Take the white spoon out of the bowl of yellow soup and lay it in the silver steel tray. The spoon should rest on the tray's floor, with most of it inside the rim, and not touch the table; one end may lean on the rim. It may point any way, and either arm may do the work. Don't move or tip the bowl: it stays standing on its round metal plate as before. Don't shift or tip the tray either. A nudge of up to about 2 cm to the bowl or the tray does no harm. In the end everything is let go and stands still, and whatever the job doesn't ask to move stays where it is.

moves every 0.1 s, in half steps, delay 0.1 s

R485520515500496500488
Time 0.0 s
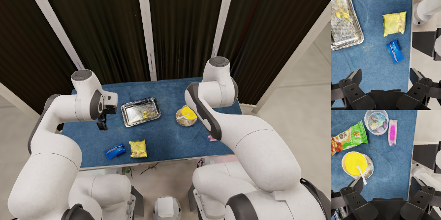C559 R548701374501600500513499401085e561616257 L426702363497600499506500400085e436616245

R469542529500494500488
R465546529498494500488
R455566534496488500488
R448576539494484499488
R444580543494482501489
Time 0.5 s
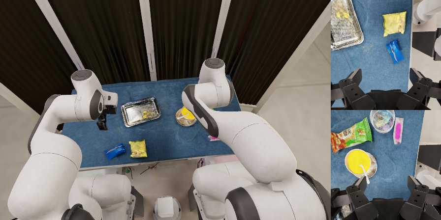C559 R545706379501600502517502401067e561614262 L426702363497600499506500400085e436616245

R441586545494478501488
R439588546494474501488
R441584545494474503488
R441584547494472503487
R441584547494472503488
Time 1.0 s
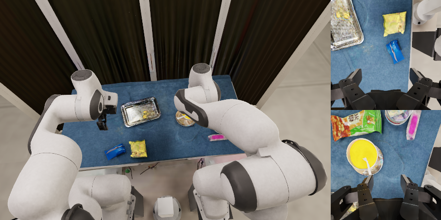C559 R536719386502600502530502405049e559610277 L426702363497600499506500400085e436616245

R443582547494472503489
R443586545494474501500
R448586543494476501500
R452580538494480501500
R461568532496484502500
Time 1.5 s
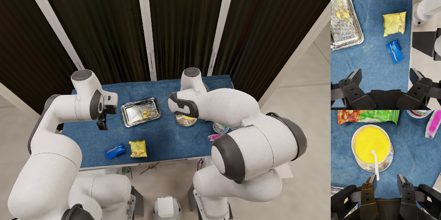C559 R528732393501600502544501410037e556608294 L426702363497600499506500400085e436616245

R467558527496488502500
R474550522496490502500
R478542516496492502500
R481538514498492502500
R481534512498494502500
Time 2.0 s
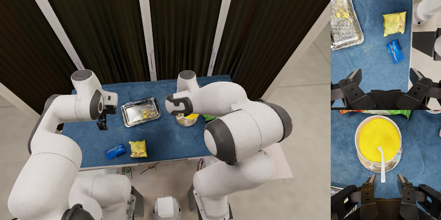C559 R524741397501600501549501413037e553609305 L426702363497600499506500400085e436616245

R481532510498494500500
R481530510496494500500
R483532510496494500500
R485528511
R487524509
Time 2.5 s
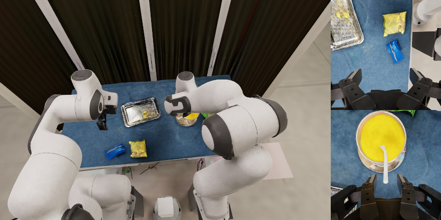C559 R523744398500600501550501414037e552610308 L426702363497600499506500400085e436616245

R489520507
R491516505
R491514505
R492514503
R494510503
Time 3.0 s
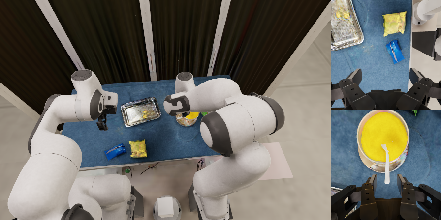C559 R522746399500600500551500414037e551611311 L426702363497600499506500400085e436616245

R498506502
hold
hold
R502496500
R502496498
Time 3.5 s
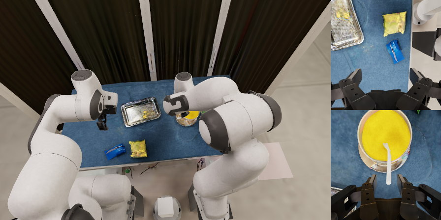C559 R521747399500600499552499415037e550611313 L426702363497600499506500400085e436616245

R502498498
R504498498
R504498498
R504498498
R504498498
R504498498
R503522494502504500500
R503548490502506500500
R503562490500506500500
R503572490498506500500
R502562496498506500500
R502548500
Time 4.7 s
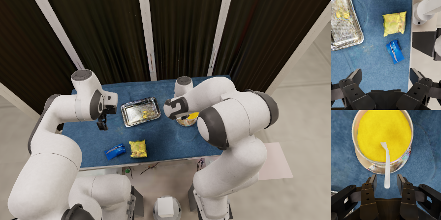C559 R521753398500600500551500414037e550612316 L426702363497600499506500400085e436616245

R502532502
R502518502
R502508504
R504504504
R504504504500504498463
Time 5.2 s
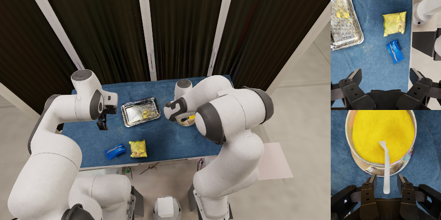C559 R521758397499600500551500414037e549614320 L426702363497600499506500400085e436616245

R504504504500504498463
R502504504500502498464
R500504502500502500479
R500504502500500500490
R500504502500500500490
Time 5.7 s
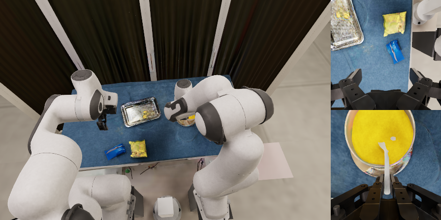C559 R521758398500600500549500413010e549613320 L426702363497600499506500400085e436616245

R500502502500500500490
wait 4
R500478500
R500452500
R500418498
R501386494
R501396490
R502418484
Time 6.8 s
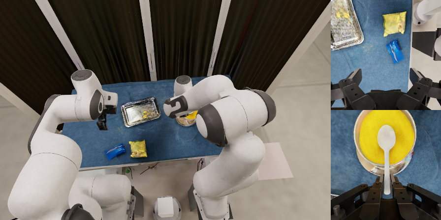C559 R521751400501600500549500413010e549613317 L426702363497600499506500400085e436616245

R502450478
R500474476
R500486474
R500488474
R500486478
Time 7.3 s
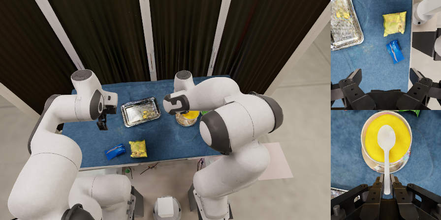C559 R522745401501600501549500413010e551611311 L426702363497600499506500400085e436616245

R498484482
R495486487
R495490491
R494496495
R494502499
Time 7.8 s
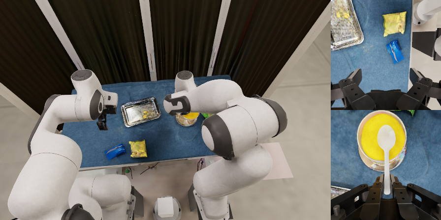C559 R522743398500600501549500413010e552610308 L426702363497600499506500400085e436616245

R496506502
R498506504
R500506504
R499506506
R499506506
R499506506
R499506506
R499504506
R499504506
R499502506
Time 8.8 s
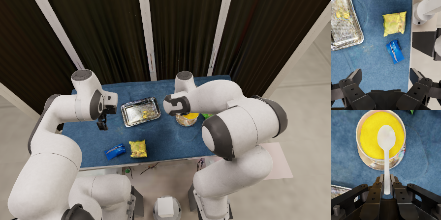C559 R522743397500600500549500413010e552610308 L426702363497600499506500400085e436616245

R499500508
R499498506
R499498506
hold
hold
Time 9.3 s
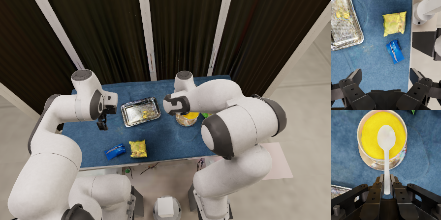C559 R521743398500600500549500413010e551610309 L426702363497600499506500400085e436616245

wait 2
R473498505
R445494513
R428492517
R410492520498506498490
R402494519498508496490
R402494519497510494490
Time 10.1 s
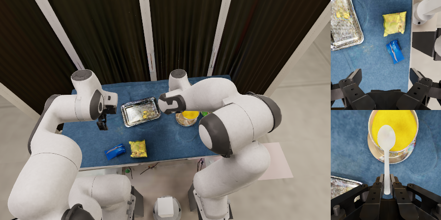C559 R512742401499600502550502413010e549611311 L426702363497600499506500400085e436616245

R404496521499510494490
R407498523499510492490
R411498526501510490490
R413502528501510488490
R411504528501510488490
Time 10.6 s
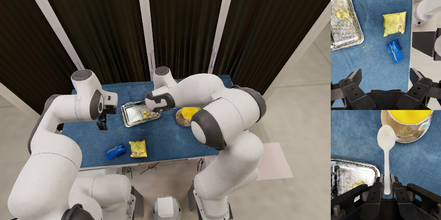C559 R493741404499600501545501411010e544614318 L426702363497600499506500400085e436616245

R411506528501510488490
R411510530501510488490
R413512532503512486490
R413514532503512486490
R413520532503512486490
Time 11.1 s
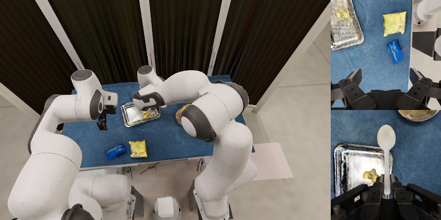C559 R475743408502600501540500408010e537619327 L426702363497600499506500400085e436616245

R415526532503510488490
R416528534505510488490
R422538535505510488490
R424546535505510488490
R430548534505508488490
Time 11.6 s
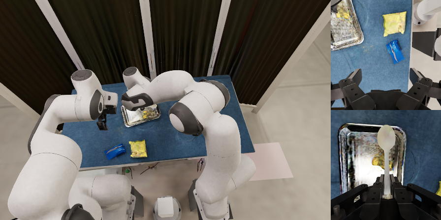C559 R459749411504600500534499406010e528628336 L426702363497600499506500400085e436616245

R440560534507508489490
R451568533507506489490
R467554531507506489490
R477552528507504491490
R483550527509502493490
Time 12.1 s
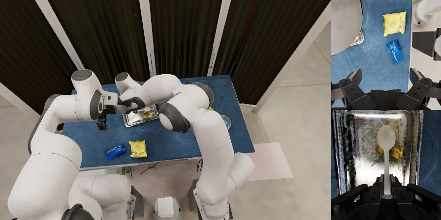C559 R447764413506600499531497405010e519640343 L426702363497600499506500400085e436616245

R492540523509502493490
R496534522509502493490
R498518520509502493490
R498504520511502495490
R500498518511500495490
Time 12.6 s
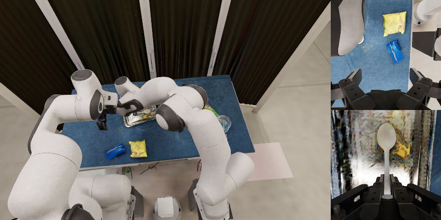C559 R446771414507600498531496405010e516645346 L426702363497600499506500400085e436616245

R500496518511500495490
R500496518511500495516
R500496518511500495516
R501494514508502497516
R499492508504502496508
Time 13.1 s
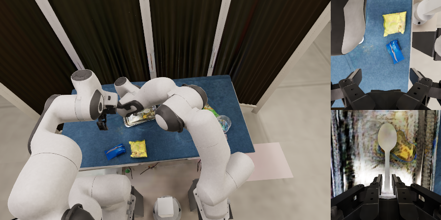C559 R446771416508600501531499405022e515646346 L426702363497600499506500400085e436616245

R500492504
R502494502
R504496498
R504498496
R504500496
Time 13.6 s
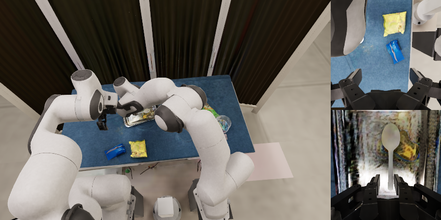C559 R446770417509600503530500405026e515646346 L426702363497600499506500400085e436616245

R504498496
hold
R500478498500500500509
R500458498500500500509
R500418498500500502533
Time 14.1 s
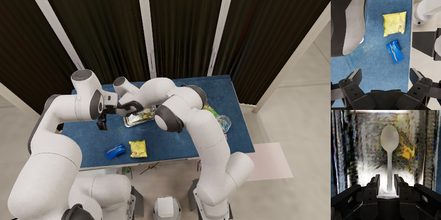C559 R446770417510599503530500405031e515645345 L426702363497600499506500400085e436616245

R500382496500498502525
R501358492498498502540
R501350486498498502537
R502392482496498504525
R500440480493498505512
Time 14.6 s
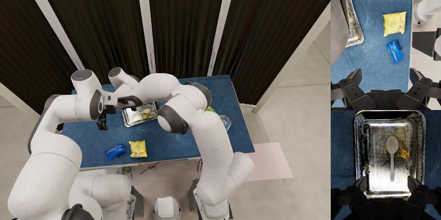C559 R446750419512599505529502404078e518638341 L426702363497600499506500400085e436616245

R500482478491498505500
R500508478491496505500
R498512478491496505500
R498510480491496507500
R495506485493498507500
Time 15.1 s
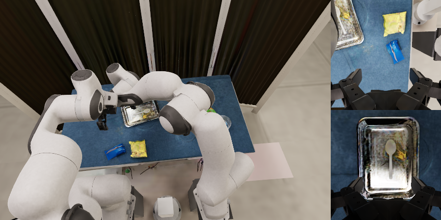C559 R447745418512599505530501405085e519635339 L426702363497600499506500400085e436616245

R497500492495498506500
hold
R498496500
R500496500
hold
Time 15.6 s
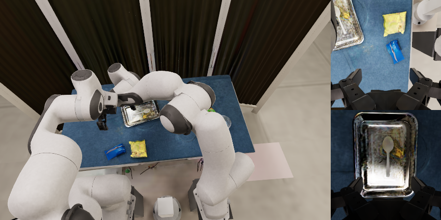C559 R446745417510600502531499405085e520635339 L426702363497600499506500400085e436616245

hold
R502496498
R502496498
hold
hold
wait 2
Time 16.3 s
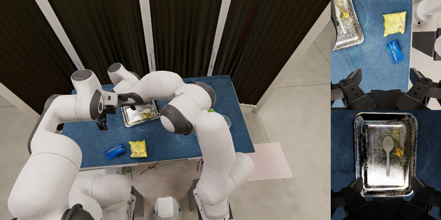C559 R446745416509600503531500405085e520635339 L426702363497600499506500400085e436616245

hold
hold
hold
hold
hold
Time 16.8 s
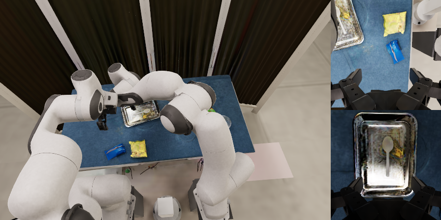C559 R446745416509600503531499405085e520634339 L426702363497600499506500400085e436616245

hold
hold
hold
hold
hold
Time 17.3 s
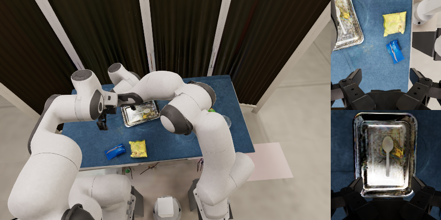C559 R446745416509600503531499405085e520634339 L426702363497600499506500400085e436616245

hold
hold
hold
hold
hold
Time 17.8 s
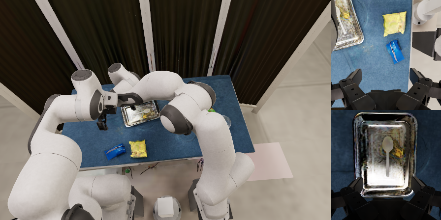C559 R446745416509600503531499405085e520634339 L426702363497600499506500400085e436616245

done
